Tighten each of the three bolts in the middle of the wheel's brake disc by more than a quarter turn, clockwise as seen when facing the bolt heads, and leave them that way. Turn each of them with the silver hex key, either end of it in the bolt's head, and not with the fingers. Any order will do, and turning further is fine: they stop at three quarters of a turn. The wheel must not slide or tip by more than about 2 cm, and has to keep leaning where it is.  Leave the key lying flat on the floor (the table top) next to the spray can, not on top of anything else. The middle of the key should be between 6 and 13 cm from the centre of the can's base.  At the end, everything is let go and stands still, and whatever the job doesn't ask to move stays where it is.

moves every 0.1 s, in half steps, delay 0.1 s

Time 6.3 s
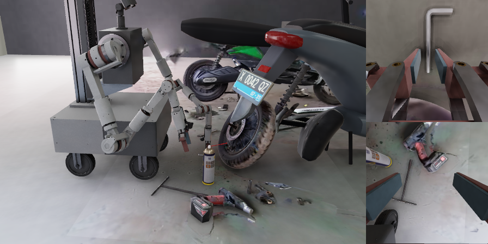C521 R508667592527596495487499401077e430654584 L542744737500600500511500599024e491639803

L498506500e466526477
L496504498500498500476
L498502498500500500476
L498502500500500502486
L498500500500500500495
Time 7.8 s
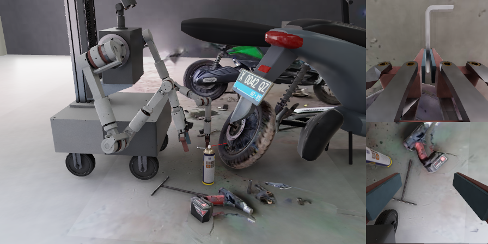C521 R508667592527596495487499401077e430654584 L541730735500600500512500599006e485643802

hold
hold
R500500500500500500460 L498476496490494501495
R500500502500500500460 L495452492478488502495
R500500500500500500470 L495430488468482505495
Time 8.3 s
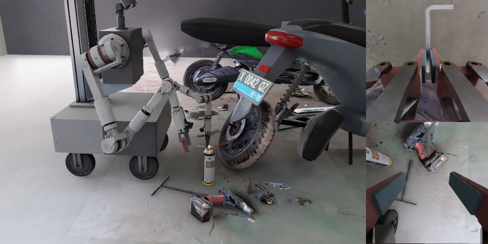C521 R508667592527596495487499401049e430654584 L542724734500600492508508599006e483644806

R500500500500500500489 L495414486460476506495
L500408484459476508495
L500412480461478510495
L507408473459476512495
Re499496486 L509412471459478514495
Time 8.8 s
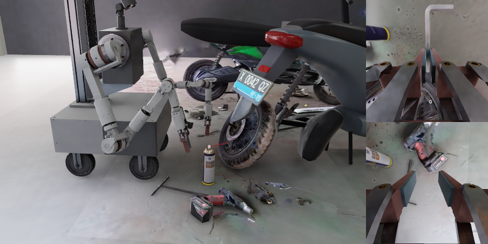C521 R508667592527596495487499401037e430654584 L540703729496591459487541590006e477646816

Re498496484 L515416466459480514495
L520418464459480516495
L528418457460480518495
L531424451460482520495
L539430446460484522495
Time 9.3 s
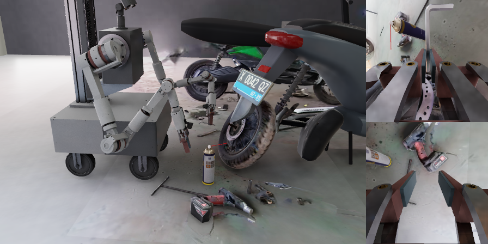C521 R508667591527596495487499401037e430654583 L545680719494568427463567565006e474648815

L542436441460486522495
L541450448468490517495
L534464458473492515495e519492472
L520480478485496510495e511494489
Re499496488 L506496495
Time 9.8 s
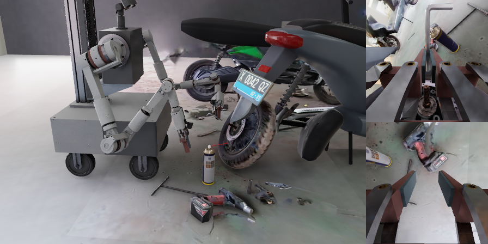C521 R508667592527596495487499401037e430654582 L554667706493542409445574538006e478647806

Re499496490 L500500500
hold
hold
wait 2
R505500506e502500500
R514500519500502498500e509500505
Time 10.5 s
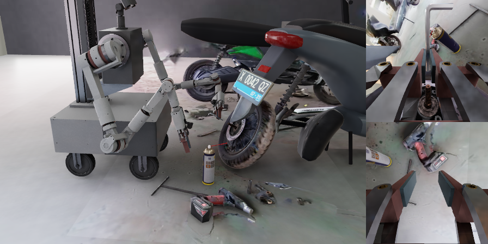C521 R508667592527596495487499401037e430653582 L555667706493541409445574538006e478647806

R528500537499504494500e515500511
R542498556501506490500e524500516
R552496575501508488500e530498519
R560494592501508486500e539498524
R563492608502506482500e541496526
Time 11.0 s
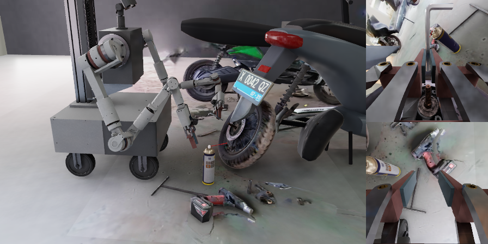C521 R519666605535593493480500402037e436653585 L555667706493541409445574538006e478647806

R562490620504506478500e543494528
R557486629504506478500e547492529
R556482641506504475500e553488531
R551478650509502473500e555484531
R537480649509502473500e553484529
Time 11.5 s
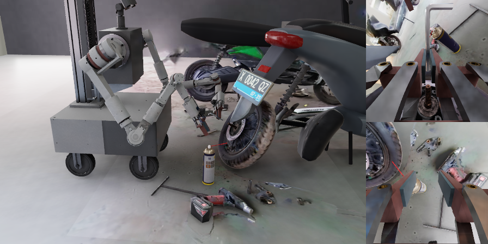C521 R535662639554584495474511404037e449651593 L555667706493541409445574538006e478647806

R529478650509500471500e553480531
R516480643511496473500e549480525
R508484638514494475500e547478523
R501488631514492475500e544476522
R492492617512490479500e540476520
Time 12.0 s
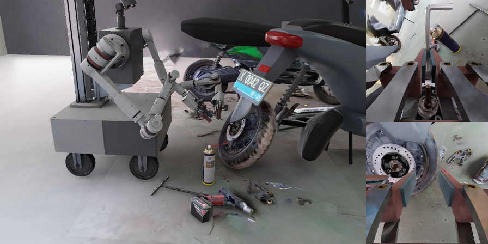C521 R541657678574567505480529406037e462646600 L555667706493541409445574538006e478647806

R488496598510490483500e536478518
R486498584511490485500e532480515
R487500566509492487500e525482512
R488502545505494491500e519486510
R493502527504496496500e511492507
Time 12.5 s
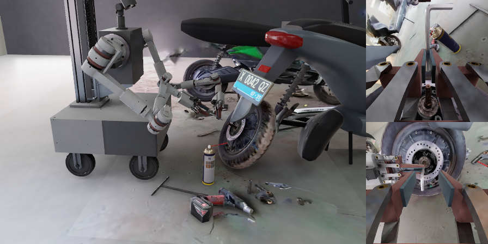C521 R538656701582554517492540409037e470641604 L555667706493541409445574538006e478647806

R497502510e504498504
hold
hold
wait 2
R522514504e500500502
R565542511e502498504
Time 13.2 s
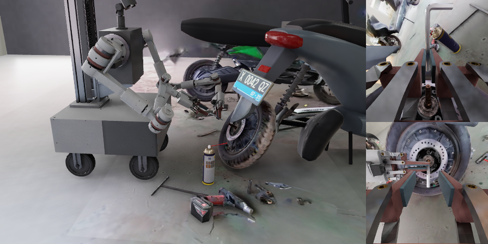C521 R538657703583553518494542409037e471640605 L555667706493541409445574538006e478647806

R571550509e502498504
R536528500e500500504
R506506499
hold
hold
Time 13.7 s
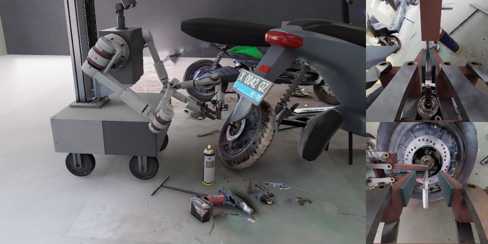C521 R549664704583553518493541409037e471640605 L555667706493541409445574538006e478647806

hold
R500500500500500500463
R500500500500500500463
R500500500500500500475
R500500500500500500494
R500500500498500500495
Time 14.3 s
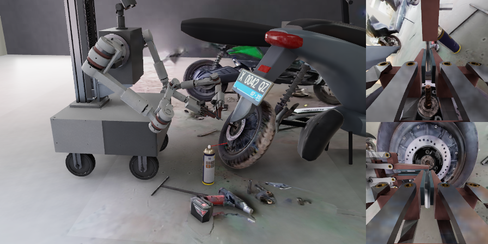C521 R549664705583553518493541409005e471640605 L555667706493541409445574538006e478647806

R500500500500500500495
R500500500500500500496
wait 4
L500500500500500500525
L500500500500500500525
L500500500500500500520
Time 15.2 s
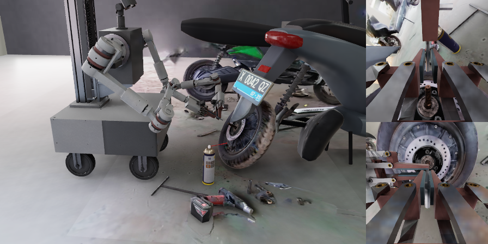C521 R549664705583553518493541409005e472640605 L555667706493541409445574538018e478647806

hold
hold
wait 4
L501496512
L500490522
Re463530512 L502480542
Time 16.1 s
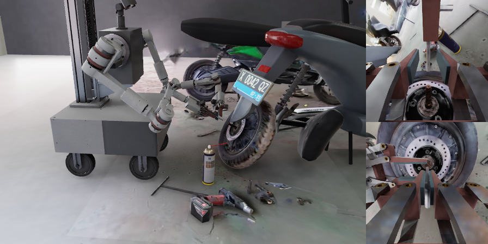C521 R549664705583553518493541409005e472639605 L555666707493540409445575537030e478646806

Re463530514 L506474558
R502498500478484496495 L509480553502500496540
R514484497450464485495 L510486541501502494540
R523476494436454478495e528476477 L524498540501504492537
R527476493425448477495e526474479 L541506544501504490518
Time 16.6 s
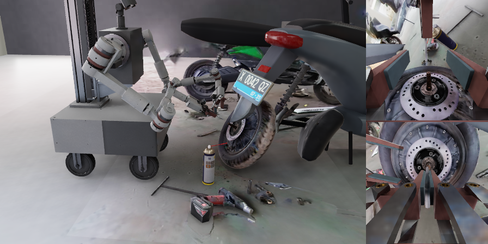C521 R551661704583552520518508402005e476636603 L558661720493541409449577538072e481644813

R528480495425450477495 L550516535501504490506
R532480497427450475495 L555524525501504490500
R534484501425448473496e508488483 L548524513501504492500
R534492503425448473496e491508487 L537520506501502494500
R532498503427450473496 L518510502
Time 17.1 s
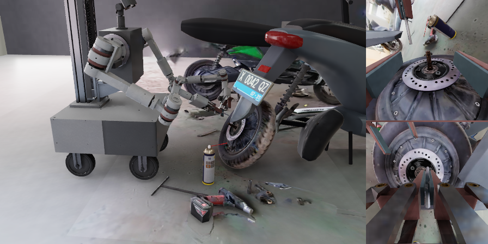C521 R557658704583549525552444435005e483627597 L569667727493543410456580541077e488638814

R534500501427450471495 L504500500
R534504503425452469496e483518494
R530514503425452469496e478524498
R527512507427452471495
R528510503427454469495
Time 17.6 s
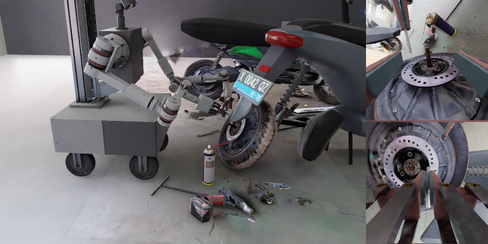C521 R567660705583546531541412524005e482628594 L570668727493543410457580542077e490637814

R529514505424454465496e478524500
R525522506424454465496e474530503
R521518506435460470496
R521512504445466473496
R511508505468480483496e482520504
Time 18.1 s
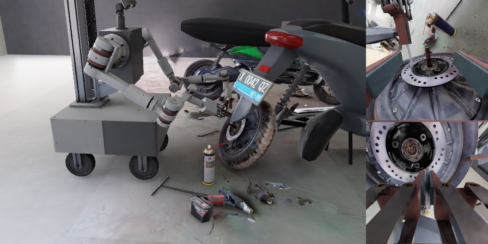C521 R573663706583544534499439579005e482628593 L570668727493543410457580542077e490637814

R498510502492496497496e481522506
R498502502
R500498502
hold
hold
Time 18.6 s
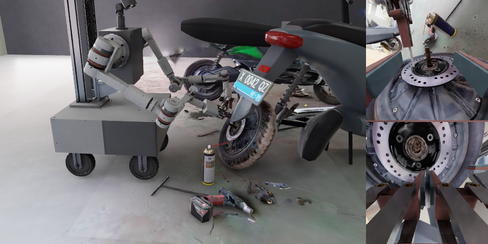C521 R574665705583544535493446584005e481629593 L570668727493543410457580542077e490637814

hold
hold
hold
hold
hold
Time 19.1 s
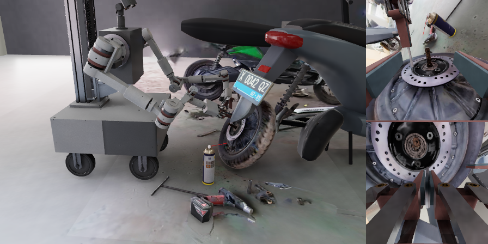C521 R574664705583543535493447584005e480630593 L570668727493543410457580542077e490637814

R500506498502498498495e495504494
R499520492e489508487
R499524490502498500495e489508487
R499514494e493504493
R502504496
hold
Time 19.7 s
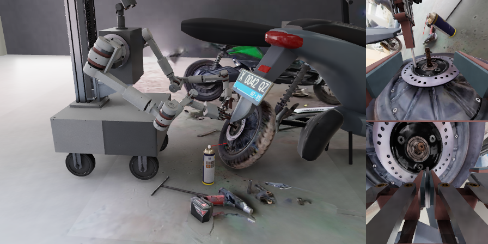C521 R574667705583542537490445583005e478631592 L570668727493543410457580542077e490637814

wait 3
R502504496e498502498
R503512490e493504493
R503516488e493504493
R501510492e498502496
hold
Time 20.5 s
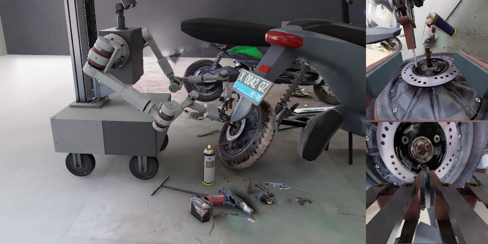C521 R575669703583542537490445583005e477632590 L570668727493543410457580542077e490637814

hold
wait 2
R502504496e500500498
R503510488e495502492
R503512486e493504491
R501508492e496502496
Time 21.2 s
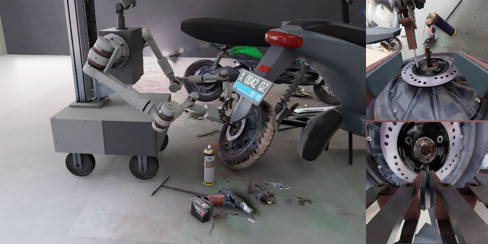C521 R575670702583541537490445583005e477632590 L570668727493543410457580542077e490637814

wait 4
R502502500
R504502500
Re483518508
Re483518508
R499500508492510505495
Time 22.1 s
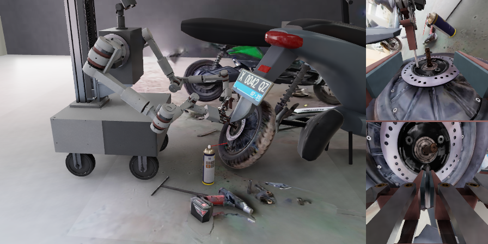C521 R575670702583541538490445583005e475634591 L570668727493543410457580542077e490637814

R502492516485518510495
R500488524485518512495e499516591
R502486524487518511495e488522600
R498496518495512509495
R499498512
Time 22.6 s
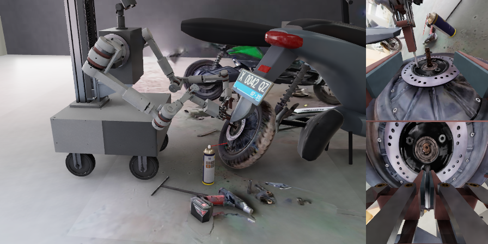C521 R576669704583552520507455589005e475637607 L570668727493543410457580542077e490637814

hold
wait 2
Re500500498
R500498500504502500495e500500498
R500500500508504501495e500500498
R500500500512508503495e500500498
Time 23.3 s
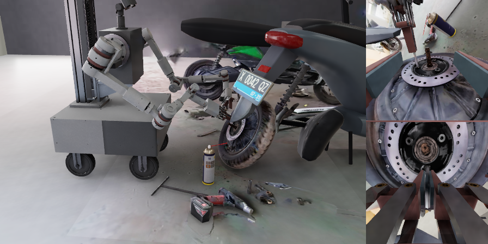C521 R576669705583552519510453588005e475637609 L570668727493543410457580542077e490637814

R500500500517510504495e500500500
R498500500521512504495e500500498
R500500500524514504495e500500498
R500500502525516506495e500500500
R500500500527518507495e502498502
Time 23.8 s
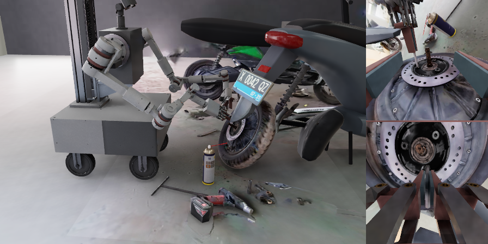C521 R576670705583552519521439577005e475637609 L570668727493543410457580542077e490637814

R498498500531520507495e502498498
R498500500533520507495e502500498
R500500502535520507495e500500498
R500500500537524508495e500500498
R500500500539524508495e502498500
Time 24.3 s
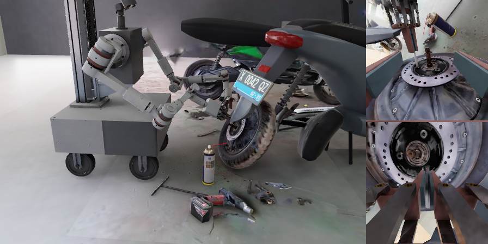C521 R576670704583552518538422549005e475637609 L570668727493543410457580542077e490637814

R500500502539524508495e502498498
R498500500539526508495e502498500
R498500500541526508495e500500498
R498500502541524510495e500500498
R500500500541526510495e502498498
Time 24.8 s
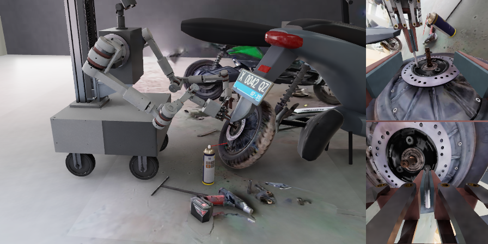C521 R576670704583552518552415506005e476636609 L570668727493543410457580542077e490637814

R500500500541526508495e502498498
R500500502541524508495e500500498
R498502500541524510495e500500498
R498500500539524508495e502498500
R500500502537524508495e502498502
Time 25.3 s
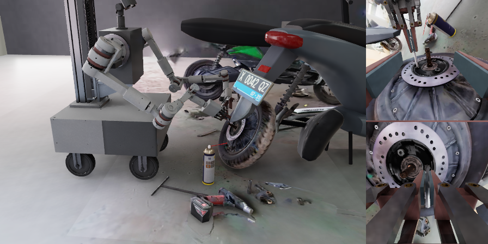C521 R576670704583552519555426461005e476636608 L570668727493543410457580542077e490637814

R500500502537524508495e502498502
R498500500535522507495e502498498
R498500500533520507495e500500498
R500500500533520507495e500500500
R500500500529518507495e502498500
